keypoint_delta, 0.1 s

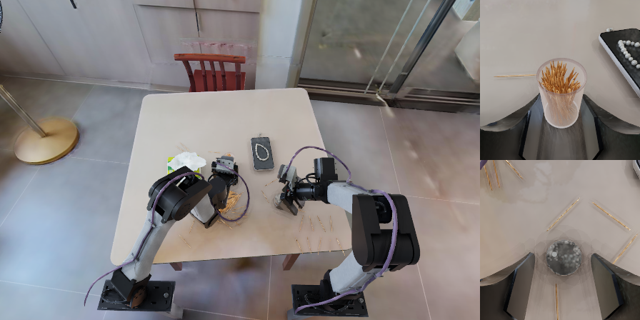R 152 834 410, -75 59 28, 36 1 93, 66. L -38 842 561, 17 -1 99, 99 1 -17, 41. Camera 869, 0 82 57, 100 -1 0

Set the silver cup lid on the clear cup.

R498508504497499494501502502 L500500500491500502509500499
